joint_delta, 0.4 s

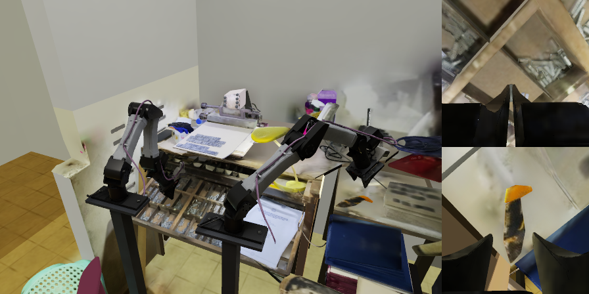R joints -44 144 122 -31 -1 1, 431 -646 14, 43 -40 -81, -70 -71 -2, 52. L joints 3 142 40 36 26 45, 307 189 -199, 37 -43 -82, -75 -66 1, 3. Camera -669 -429 683, 83 30 -47, 34 -94 0

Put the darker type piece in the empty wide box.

R500500500500500500499 L499500497501499500513
